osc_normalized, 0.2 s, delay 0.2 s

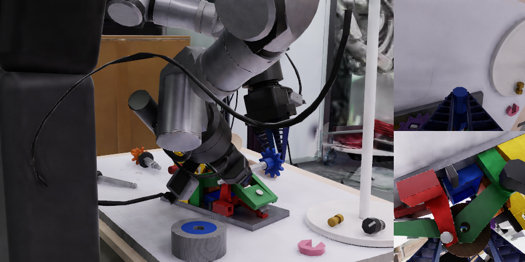R 296 -26 83, 60 49 -64, -26 87 42, 58. L 433 17 85, 9 -32 -94, 28 -90 33, 18. Camera -261 -909 385, 47 86 -21, 88 -48 0

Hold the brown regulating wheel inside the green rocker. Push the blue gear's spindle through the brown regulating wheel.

[0.000, 0.000, 0.000, 0.000, 0.000, 0.000, 0.68, -0.010, -0.006, 0.002, 0.000, 0.000, 0.000, 1.00]
